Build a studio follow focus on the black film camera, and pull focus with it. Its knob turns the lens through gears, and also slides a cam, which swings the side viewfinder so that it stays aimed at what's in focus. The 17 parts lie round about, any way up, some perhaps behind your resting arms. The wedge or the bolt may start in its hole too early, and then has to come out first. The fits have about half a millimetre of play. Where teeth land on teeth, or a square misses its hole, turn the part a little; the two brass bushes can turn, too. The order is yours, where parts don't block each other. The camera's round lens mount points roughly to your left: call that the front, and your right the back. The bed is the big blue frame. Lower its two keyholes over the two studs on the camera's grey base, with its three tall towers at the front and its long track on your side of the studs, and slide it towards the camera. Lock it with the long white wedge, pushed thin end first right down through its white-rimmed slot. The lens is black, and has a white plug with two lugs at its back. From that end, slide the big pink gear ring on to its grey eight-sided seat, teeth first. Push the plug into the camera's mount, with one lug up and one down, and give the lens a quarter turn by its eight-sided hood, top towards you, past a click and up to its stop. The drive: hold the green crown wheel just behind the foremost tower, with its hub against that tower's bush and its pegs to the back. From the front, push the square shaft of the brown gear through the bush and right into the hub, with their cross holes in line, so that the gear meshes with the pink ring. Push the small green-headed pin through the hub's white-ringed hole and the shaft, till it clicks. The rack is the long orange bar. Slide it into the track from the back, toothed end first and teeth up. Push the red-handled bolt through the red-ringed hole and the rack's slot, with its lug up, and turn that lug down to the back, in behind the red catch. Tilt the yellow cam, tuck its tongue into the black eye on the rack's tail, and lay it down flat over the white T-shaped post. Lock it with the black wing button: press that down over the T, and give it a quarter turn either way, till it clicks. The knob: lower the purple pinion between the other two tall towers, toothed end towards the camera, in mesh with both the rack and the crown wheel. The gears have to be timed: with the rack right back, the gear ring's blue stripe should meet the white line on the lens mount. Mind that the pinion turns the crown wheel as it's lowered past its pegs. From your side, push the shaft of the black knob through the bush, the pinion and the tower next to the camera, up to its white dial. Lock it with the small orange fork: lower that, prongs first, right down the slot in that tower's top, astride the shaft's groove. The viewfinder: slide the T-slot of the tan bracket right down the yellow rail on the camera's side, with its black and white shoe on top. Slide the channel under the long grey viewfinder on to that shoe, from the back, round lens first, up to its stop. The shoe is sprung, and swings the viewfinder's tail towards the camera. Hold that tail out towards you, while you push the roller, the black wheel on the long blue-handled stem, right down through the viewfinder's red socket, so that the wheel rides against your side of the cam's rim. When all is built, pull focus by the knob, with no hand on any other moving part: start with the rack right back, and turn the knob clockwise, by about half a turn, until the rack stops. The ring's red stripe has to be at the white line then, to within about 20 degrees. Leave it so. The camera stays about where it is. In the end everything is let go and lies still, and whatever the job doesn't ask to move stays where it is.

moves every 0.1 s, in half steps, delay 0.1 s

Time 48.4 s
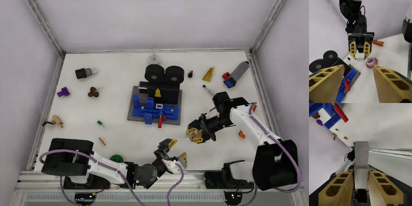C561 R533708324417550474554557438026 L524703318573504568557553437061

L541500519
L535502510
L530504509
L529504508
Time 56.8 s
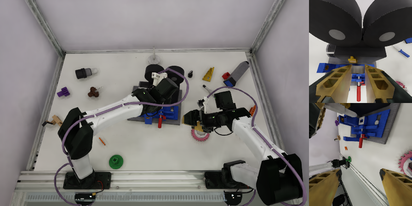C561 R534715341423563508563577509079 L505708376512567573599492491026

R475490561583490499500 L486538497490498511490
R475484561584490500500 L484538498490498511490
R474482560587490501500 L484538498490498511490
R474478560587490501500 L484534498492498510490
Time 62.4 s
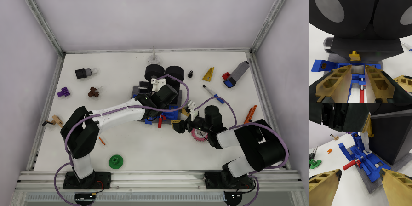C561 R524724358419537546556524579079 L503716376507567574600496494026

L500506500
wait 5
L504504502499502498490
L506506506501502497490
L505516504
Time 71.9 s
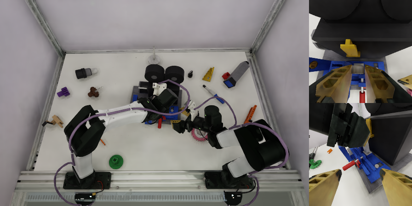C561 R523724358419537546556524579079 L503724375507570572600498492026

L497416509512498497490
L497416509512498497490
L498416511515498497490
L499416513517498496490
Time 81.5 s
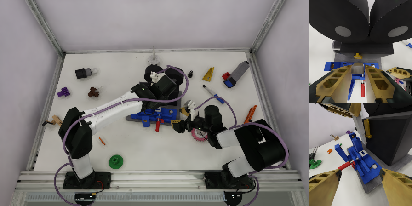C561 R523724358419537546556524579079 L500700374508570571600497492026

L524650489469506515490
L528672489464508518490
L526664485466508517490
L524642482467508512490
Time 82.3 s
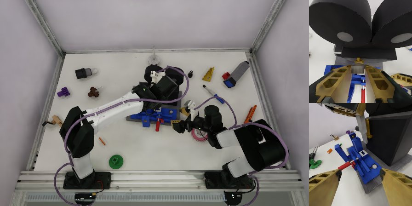C561 R523724358419537546556524579079 L501708376503571570600501494026

L509522485488506496490
L504514488492504498490
L502510492
hold
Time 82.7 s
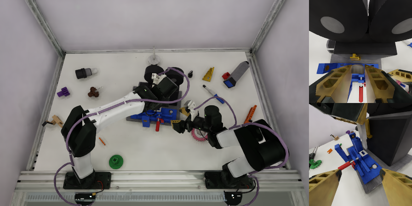C561 R523724358419537546556524579079 L502712374507575566600499491026

hold
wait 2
L499500503503498501490
L503502505505498497490
L502508503505498497490
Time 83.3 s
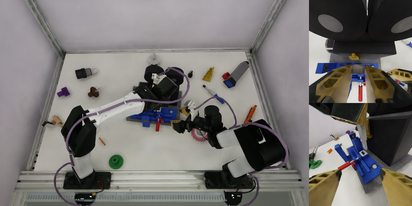C561 R523724358419537546556524579079 L503712374507575565600498491026

L501512502507498496490
L502504503507498496490
L503498505507498496490
L502494503507498496490
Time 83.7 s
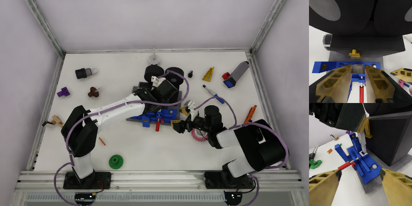C561 R523724358419537546556524579079 L502716373506576565600499491026

L501494502505498497490
L501494502505498497490
L498494501
L498494501
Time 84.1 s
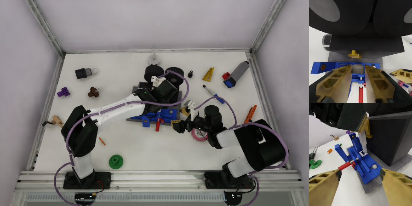C561 R523724358419537546556524579079 L502716373507576565600498492026

L500494500
L500494500
L498494501
L498496501
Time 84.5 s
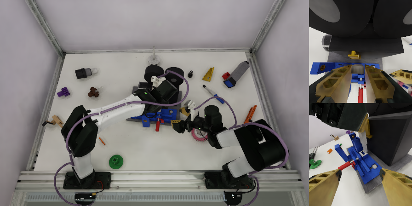C561 R523724358419537546556524579079 L502716374507575566600498492026

L498498501
L498502501
L498504501
L498506501
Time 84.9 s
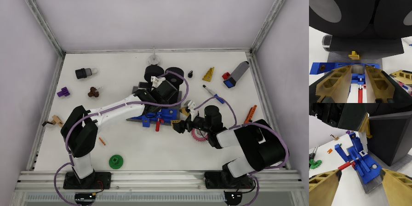C561 R523724358419537546556524579079 L502716374507574566600497492026

L497510499
L498510497
L498508497
hold
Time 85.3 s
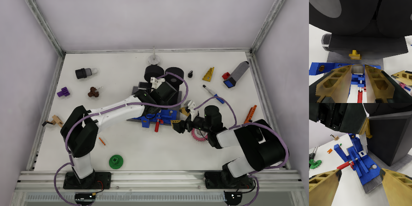C561 R523724358419537546556524579079 L502717374507574567600497493026

L503494501
L503494501
L503494501
L503494501
L503494501
L503494501
L503494501
L503494501
L503496501
L503496501
L503496501
L503496501
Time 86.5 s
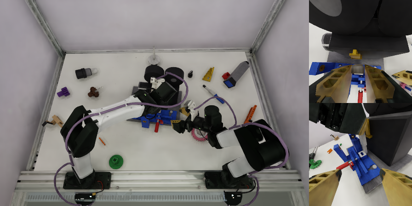C561 R523724358419537546556524579079 L501717374506574567600498493026

L503498501
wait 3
L505502504
L509506506502502499490
L508516505
L505528504
L505528504
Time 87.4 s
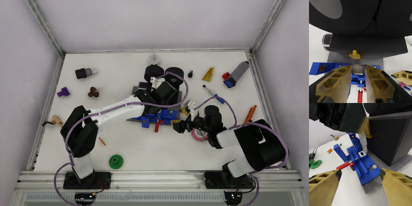C561 R523724358419537546556524579079 L502717374507574567600497493026

L502538499498502504490
L497546495494502506490
L495550492494502509490
L491548489493502507490
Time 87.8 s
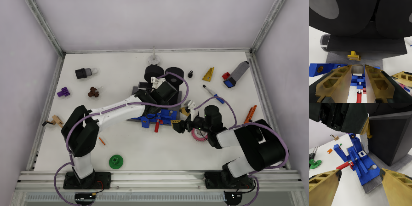C561 R523724358419537546556524579079 L502718374507574567600497493026

L490548488491504508490
L491546487491504508490
L491544489491502508490
L490546488492502510490
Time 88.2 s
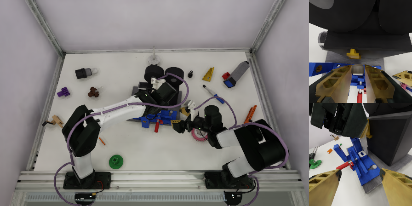C561 R523724358419537546556524579079 L502719374507575566600498493026

L490544488492502510490
L490542488494502509490
L490540488493502507490
L488540489493502507490
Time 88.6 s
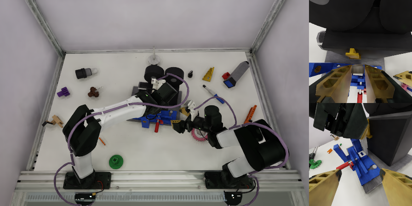C561 R523724358419537546556524579079 L502720374506575566600498493026

L490540488494502509490
L490540488494502509490
L491536489493502507490
L492528491494502506490
L492528491494502506490
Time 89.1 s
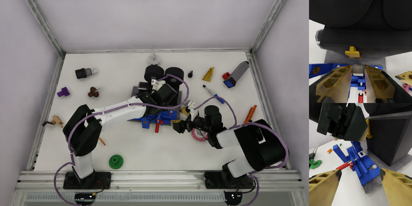C561 R523724358419537546556524579079 L502721374506575565600499493026

L492528491494502506490
L492528491494502506490
L492528491494502506490
L492528491494502506490
L492528491494502506490
L492528491494502506490
L492528491494502506490
L492528491494502506490
L495514496498502504490
L497500499501500502490
L497500499501500502514
L497500499499500503514
L497500499499500503512
hold
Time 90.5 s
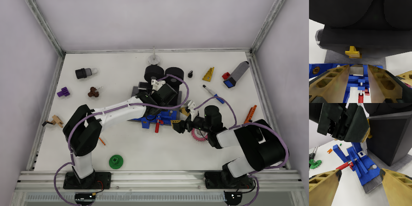C561 R523724358419537546556524579079 L502721374506575565600499493038

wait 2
L492494491498498504500
L485492481497496507500
L494470476499498503500
L504446473503502498500
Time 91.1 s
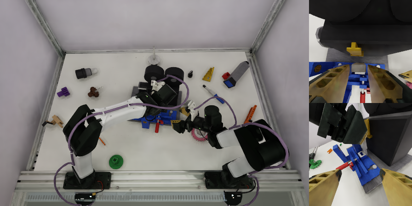C561 R523724358419537546556524579079 L500722372504577563600502492038

L511444495507500493500
L513440520510498489500
L511442536513496487500
L506454539510494489500
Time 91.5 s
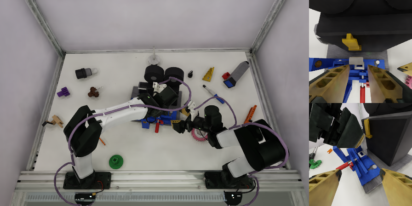C561 R523724358419537546556524579079 L501722369504578562599503490038

L501466531509494492462
L501468528507496493462
L501474521506498494476
L503474519506498494476
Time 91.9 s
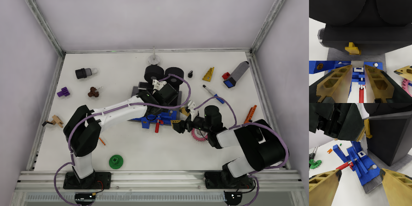C561 R523724358419537546556524579079 L502720371504577563600502491025

L503474519506498494476
L507476522509498492490
L511482521508498490490
L510498515507498493490
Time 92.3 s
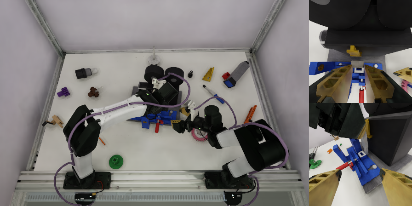C561 R523724358419537546556524579079 L501719372504577564600501492025

L510510512506500494490
L505520508
L499528503502500499490
L494530499
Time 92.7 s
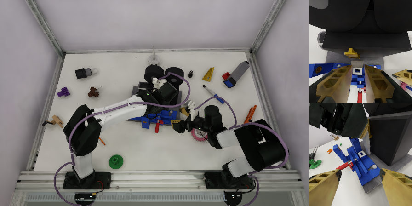C561 R523724358419537546556524579079 L503719373506576565600499492025

L494528499497500502490
L496526498
L495526496497500502490
L494530494495500503490
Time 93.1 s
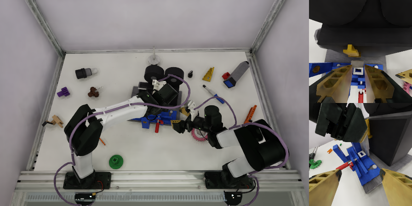C561 R523724358419537546556524579079 L502721373505576564600500492025

L494532494495500503490
L491534494493500504490
L493534493493500504490
L491534494493500504490
L493534493495500503490
L491534494493500504490
L491534494493500504490
L491534494493500504490
L493532493495500503490
L493532493495500503490
L491532494495500503490
L493532493493500504490
L493532493493502504490
L493532493493500504490
L493532493493500504490
L493532493493500504490
L493532493493500504490
L491526494493500504490
L488522493494500506490
L491510494496500505490
L493498497498500504490
L494486499498500501490
L497472502500500500490
L498466504502500499490
L502460506503500498490
L502460506
L502460506
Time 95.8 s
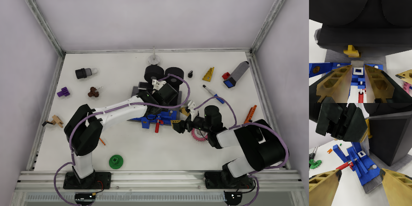C561 R523724358419537546556524579079 L502721373505577564600500492025

L507464510507500496490
L512466511507500493490
L511478510507500493490
L508490509506500494490
L506498506505500497490
L502504503
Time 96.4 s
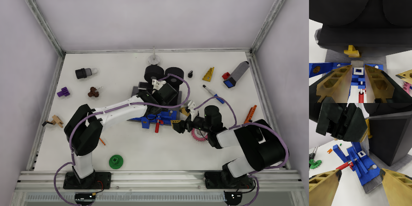C561 R523724358419537546556524579079 L502721373505577564600500492025

L501508502502500499490
L499514498
L497518495497500502490
L495522492
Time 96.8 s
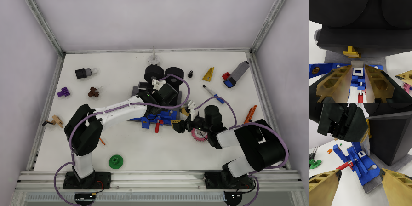C561 R523724358419537546556524579079 L502721373505576565600500492025

L493528490493502504490
L492530488493502504490
L492532488492502505490
L492532488492500505490
L491532489492500505490
L491532489492500505490
L492532488492500505490
L491532489492500505490
L491532489492500505490
L492532488492500505490
L492532488492500505490
L491532489492500505490
L492532488492500505490
L492532488492500505490
L492532488492500505490
L492532488492500505490
L492532488492500505490
L492532488492500505490
L490526488493500507490
L488522489493500507490
L491510489494500506490
L493498493496500505490
L494486494498500504490
L496472498499500503490
L497466499500500500490
L501458502502500499490
L502460503
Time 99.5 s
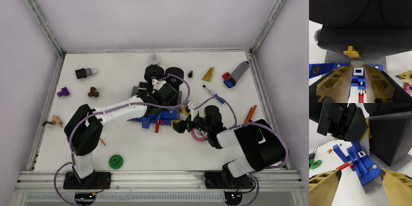C561 R523724358419537546556524579079 L502721373505576564600500492025

L502460503
L508464509506498494490
L511468510509498492490
L511478510507500493490
L510490508507500493490
L506498506504500495490
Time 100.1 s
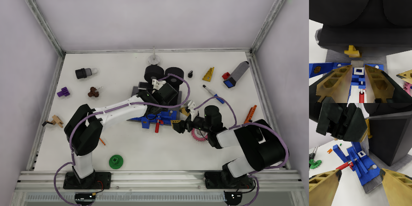C561 R523724358419537546556524579079 L502721373504577564600501492025

L502506503
L500508500502500499490
L498514497500500500490
L496518493497500502490
